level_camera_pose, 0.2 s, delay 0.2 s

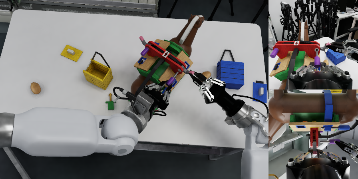R 190 808 361, -77 -18 61, -63 1 -78, 10. L 117 819 330, 53 50 68, 79 0 -61, 15. Camera 1081, 0 94 35, 100 0 0
R548702340423482561437501422010 L529705333553550568579500439015

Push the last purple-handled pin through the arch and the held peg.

R547702340423482561437501422000 L531704334555550567578499437000
